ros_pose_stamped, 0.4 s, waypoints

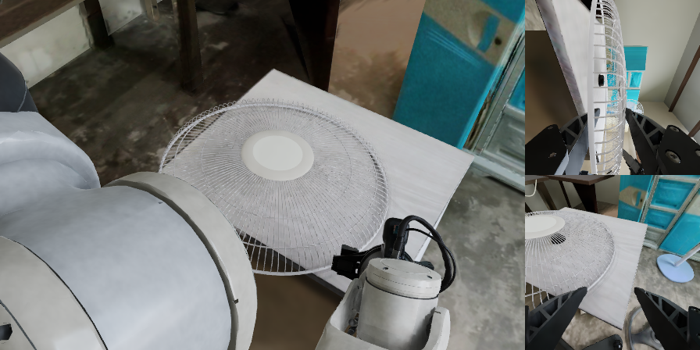R 391 -225 89, 64 30 -70, 42 -91 0, 76. L 302 97 58, 95 -31 -1, 2 0 100, 38. Camera -32 -323 758, 51 40 -76, 62 -78 1
right_pose: {position: {x: 0.3910, y: -0.2253, z: 0.0892}, orientation: {x: -0.901, y: -0.201, z: -0.376, w: 0.082}}
right_gripper: {position: 0.0755}
left_pose: {position: {x: 0.3016, y: 0.0966, z: 0.0583}, orientation: {x: 0.575, y: 0.421, z: 0.410, w: 0.570}}
left_gripper: {position: 0.0378}

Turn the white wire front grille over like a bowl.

right_pose: {position: {x: 0.3910, y: -0.2253, z: 0.0892}, orientation: {x: -0.901, y: -0.200, z: -0.376, w: 0.082}}
right_gripper: {position: 0.0764}
left_pose: {position: {x: 0.3198, y: 0.0915, z: 0.1426}, orientation: {x: 0.571, y: 0.419, z: 0.413, w: 0.572}}
left_gripper: {position: 0.0129}
